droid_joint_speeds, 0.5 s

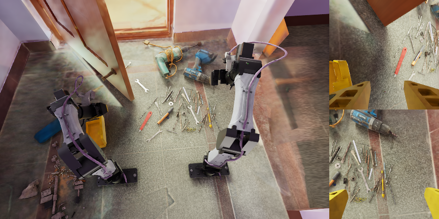R joints -17 90 105 -78 -6 -11, 340 -314 297, 46 -3 -89, -8 -100 -1, 94. L joints 30 84 69 -67 40 20, 290 275 184, 41 -50 -76, -1 -84 54, 39. Camera -142 -7 964, 47 -3 -88, -8 -100 -1

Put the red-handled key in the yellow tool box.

[-0.13, 0.39, 0.24, 0.15, -0.01, -0.03, 0.00, -0.69, 0.14, -0.03, 0.10, -0.47, -0.18, 0.59]
